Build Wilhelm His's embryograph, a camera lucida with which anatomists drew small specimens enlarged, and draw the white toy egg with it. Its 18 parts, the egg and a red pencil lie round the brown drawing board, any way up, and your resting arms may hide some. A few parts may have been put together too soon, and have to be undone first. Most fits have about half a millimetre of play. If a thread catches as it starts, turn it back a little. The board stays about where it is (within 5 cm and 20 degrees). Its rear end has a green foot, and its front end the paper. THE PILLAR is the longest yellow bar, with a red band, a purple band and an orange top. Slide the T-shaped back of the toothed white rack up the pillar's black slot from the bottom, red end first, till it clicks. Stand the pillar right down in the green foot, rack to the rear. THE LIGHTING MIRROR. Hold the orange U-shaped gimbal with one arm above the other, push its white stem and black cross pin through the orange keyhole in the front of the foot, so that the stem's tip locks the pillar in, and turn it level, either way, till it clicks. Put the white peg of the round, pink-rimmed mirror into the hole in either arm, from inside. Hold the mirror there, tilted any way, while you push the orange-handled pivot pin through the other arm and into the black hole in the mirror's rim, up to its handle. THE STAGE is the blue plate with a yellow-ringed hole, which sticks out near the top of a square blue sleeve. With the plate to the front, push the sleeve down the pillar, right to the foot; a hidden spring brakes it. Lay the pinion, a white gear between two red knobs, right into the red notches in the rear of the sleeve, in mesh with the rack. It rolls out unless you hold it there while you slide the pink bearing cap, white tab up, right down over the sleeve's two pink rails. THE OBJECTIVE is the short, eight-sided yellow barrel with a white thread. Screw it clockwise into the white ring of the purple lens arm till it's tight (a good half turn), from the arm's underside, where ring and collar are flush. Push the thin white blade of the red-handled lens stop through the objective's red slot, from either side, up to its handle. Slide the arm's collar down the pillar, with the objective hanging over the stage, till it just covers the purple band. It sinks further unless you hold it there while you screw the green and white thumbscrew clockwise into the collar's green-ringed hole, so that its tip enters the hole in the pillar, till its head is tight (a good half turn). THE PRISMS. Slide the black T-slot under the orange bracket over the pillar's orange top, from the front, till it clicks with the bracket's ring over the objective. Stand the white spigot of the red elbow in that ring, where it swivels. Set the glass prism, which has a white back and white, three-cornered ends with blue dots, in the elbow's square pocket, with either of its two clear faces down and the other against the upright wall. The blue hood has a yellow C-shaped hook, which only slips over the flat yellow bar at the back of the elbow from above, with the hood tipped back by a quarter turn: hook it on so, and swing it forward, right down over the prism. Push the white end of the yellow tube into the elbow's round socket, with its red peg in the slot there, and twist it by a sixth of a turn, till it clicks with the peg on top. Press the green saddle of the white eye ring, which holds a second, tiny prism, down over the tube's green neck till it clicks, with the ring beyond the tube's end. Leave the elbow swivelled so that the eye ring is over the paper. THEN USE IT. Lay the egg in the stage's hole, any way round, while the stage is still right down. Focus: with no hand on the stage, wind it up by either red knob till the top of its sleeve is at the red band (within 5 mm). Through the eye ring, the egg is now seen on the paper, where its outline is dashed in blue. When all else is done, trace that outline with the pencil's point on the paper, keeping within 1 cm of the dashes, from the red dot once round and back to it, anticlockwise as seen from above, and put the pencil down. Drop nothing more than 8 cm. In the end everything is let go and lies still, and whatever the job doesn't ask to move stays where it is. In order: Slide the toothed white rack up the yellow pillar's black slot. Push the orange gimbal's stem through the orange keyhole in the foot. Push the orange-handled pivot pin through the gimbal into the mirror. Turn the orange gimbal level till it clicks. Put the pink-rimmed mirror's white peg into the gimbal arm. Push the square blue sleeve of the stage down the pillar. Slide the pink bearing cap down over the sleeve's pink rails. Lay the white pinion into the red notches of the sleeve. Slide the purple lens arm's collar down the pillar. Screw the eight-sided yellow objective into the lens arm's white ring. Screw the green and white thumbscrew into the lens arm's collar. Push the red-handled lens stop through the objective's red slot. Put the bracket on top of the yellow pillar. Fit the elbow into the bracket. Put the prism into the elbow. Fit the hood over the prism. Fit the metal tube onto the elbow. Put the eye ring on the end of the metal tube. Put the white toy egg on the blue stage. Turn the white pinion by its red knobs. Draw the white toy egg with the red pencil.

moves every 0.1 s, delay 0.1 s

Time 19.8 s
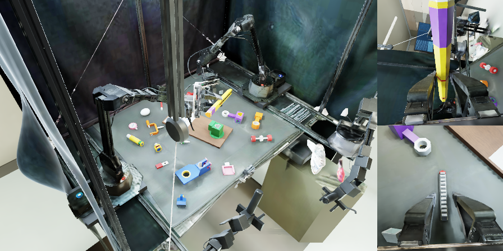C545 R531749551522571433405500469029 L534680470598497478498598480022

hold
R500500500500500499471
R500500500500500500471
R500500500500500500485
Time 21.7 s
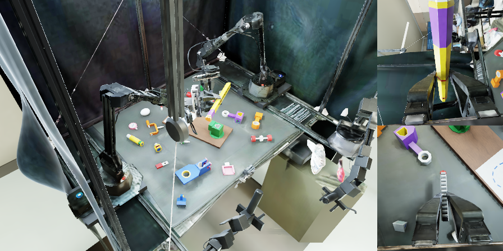C545 R529735550520574435407493464007 L534682476597486482515599501022

R473462497507494523494 L492515523514490491490
R474461496507493523494 L491515524514489491490
R475459495506493523494 L491515523514488492490
R477458495506493523494 L490515522514487493490
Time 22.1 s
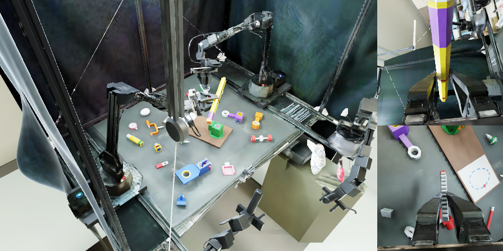C545 R522724548506581442414475455007 L532685482597477489525594522022

R483469497504496516494 L493511516509491496490
R484468497504496516494 L492511515509491496490
R483463495504496518494 L490512517511490495490
R485467495503496516494 L492511514508492497490
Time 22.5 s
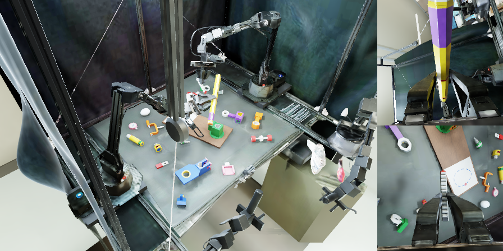C545 R517714547494584447424462448007 L530688487596471497528588539022

R487465495503496516494 L490511516508491497490
R487461495504496517494 L489512517511489497490
R488464495503497516494 L491511514509490497490
R490462494503496516494 L490512514509490498490
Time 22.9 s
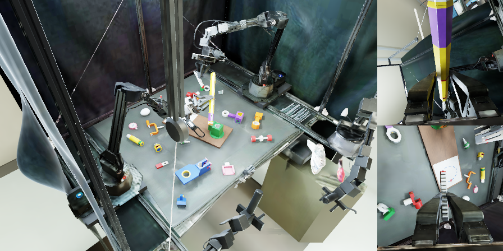C545 R514703545482584449435451442007 L527691492594467504526581553022

R491458494504496518494 L489514515510489498490
R491461493503496516494 L490513513508490499490
R493460493503496517494 L489513514508489500490
R494458493503496518494 L489514514510489500490
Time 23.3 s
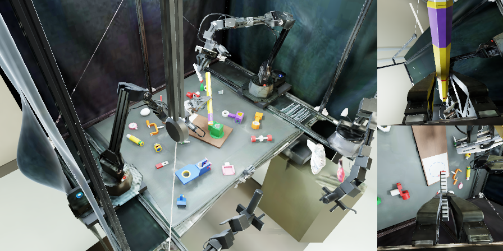C545 R513692542471582451447444436007 L525694496592463511521573565022

R495459494502497516494 L490513513509490500490
R497458493502497516494 L492509508504494500490
R498456492502497518494 L495504504502497500490
R499457491502497517494 L497503502
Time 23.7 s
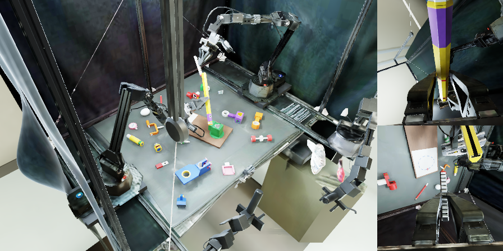C545 R513680540459578452461438432007 L523697499591462517515567572022

R501461489502497516494 L497504502
R502464489502497515494 L497504501
R502468490501497514494 L497503501
R501472492501498512494 L498503500
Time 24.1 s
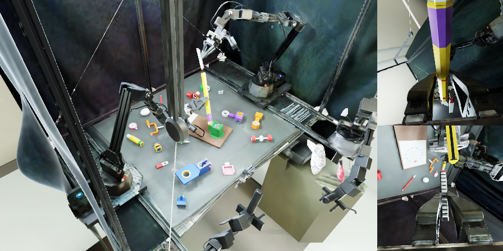C545 R515669536449571452475434429007 L523697499591462517514567573022

R499480495500499509494 L499502500
R499490493500500506494
R498497493500501503494
R498502493
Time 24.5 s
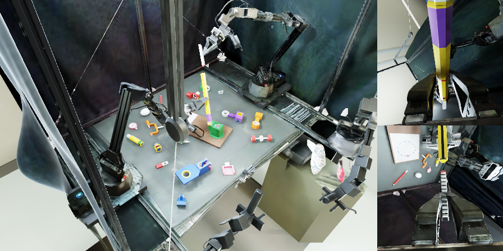C545 R516664534444567452483433428007 L522698499591462517514567573022

R499504494
R499504495
R499504494
R499504494499501501494
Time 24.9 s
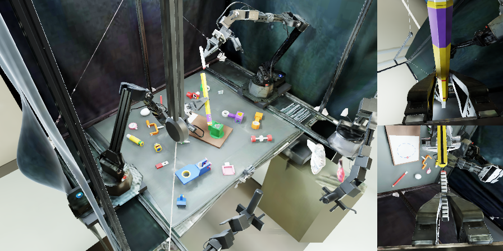C545 R517666531443567452483433427007 L522698499591462517514567573022

R498502496
R496501499
R496500500
R496499500
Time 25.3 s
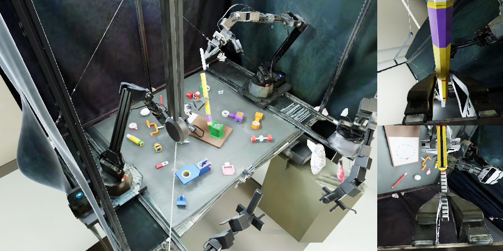C545 R518667530443567452483433427007 L522698499591462517514567573022

R496499500
R496498500
R497498500
R497499500
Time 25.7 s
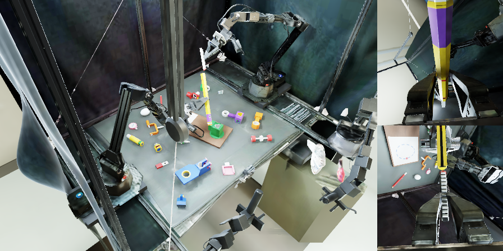C545 R517667530443566452483433428007 L522698499591462517514567573022

R497499500
R498499500
hold
R499498500
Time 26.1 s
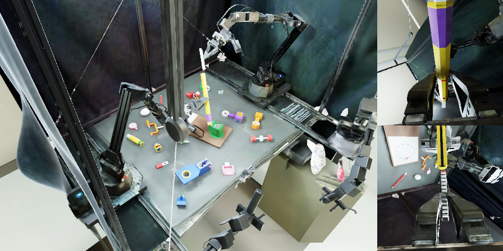C545 R517667530443566452483433428007 L522698499591462517514567573022

R500497500
hold
hold
hold
hold
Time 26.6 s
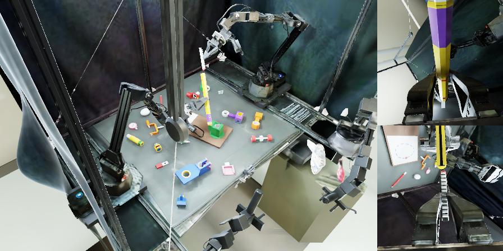C545 R517667530442566452483433428007 L522698499591462517514567573022

hold
R501501498500500501494
R502503496
R503505495501500501494
R504509495
R504509496
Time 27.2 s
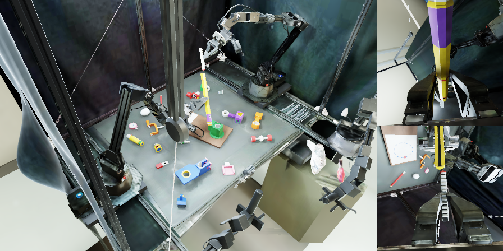C545 R517667529441565452484433428007 L522698499591462517514567573022

R504509497
R503508498
R503508497
R504509497
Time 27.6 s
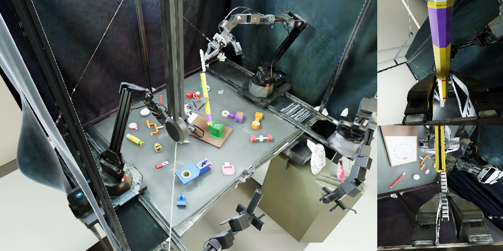C545 R517668528441565453484433428007 L522698499591462517514567573022

R504509497500501500494
R504508498
R503508499
R503506499
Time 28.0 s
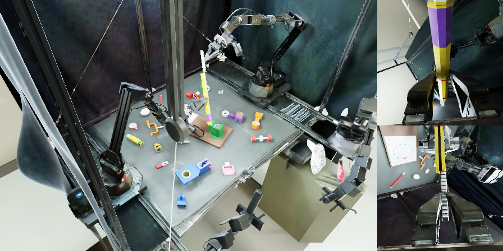C545 R518669527439564453483432428007 L522698499591462517514567573022

R503507499
R502507499
R503507499
R503506499
R502505498
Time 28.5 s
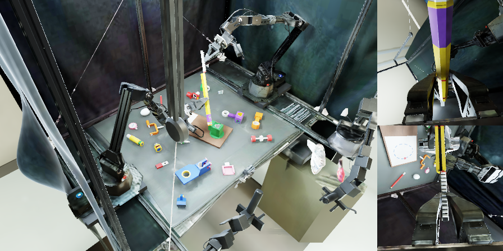C545 R518669528439564453483432428007 L522698499591462517514567573022

R501504498
R501503498
R501502498
R501502498 L499499502
R501502499 L499499501
R501502499 L499499501
R500502499 L499498502
R501502499 L499498502
L499498501
L499499501
L499499501
hold
R501500499
L499499501
R501500500
R501501502
R502501502
R502502503 L499498501
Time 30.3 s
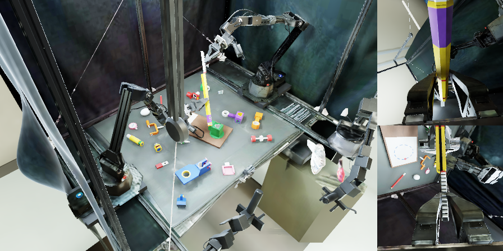C545 R518670527440564453484432428007 L523699499591463517514567573022

R502502503 L499498502
R502502504 L499499502
R501501503 L499499502
R498499502
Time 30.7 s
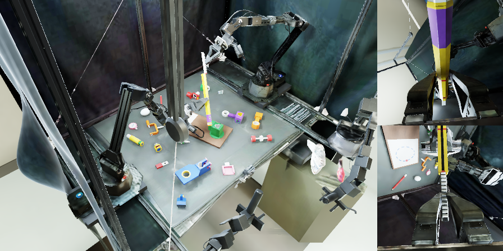C545 R519671527441565453483433428007 L522698499591462518514567573022

R497496502
R497495502
R498495502
R498494503
